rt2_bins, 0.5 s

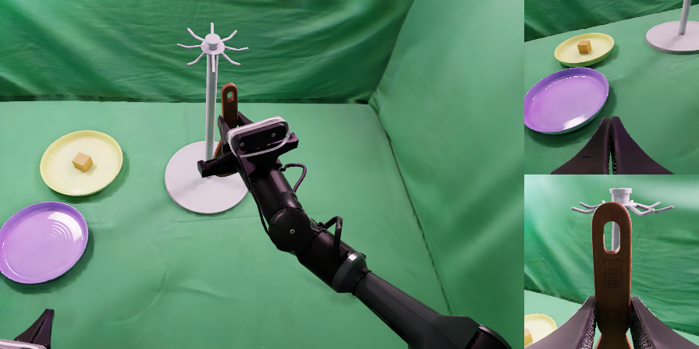R 429 -22 347, 92 37 -9, 37 -93 -1, 25. L 171 279 130, 94 -10 -32, -16 -97 -16, 0. Camera 3 9 878, 52 -12 -84, -5 -99 11

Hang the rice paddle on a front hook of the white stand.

0 131 131 129 129 127 128 255 128 128 128 128 128 128 255
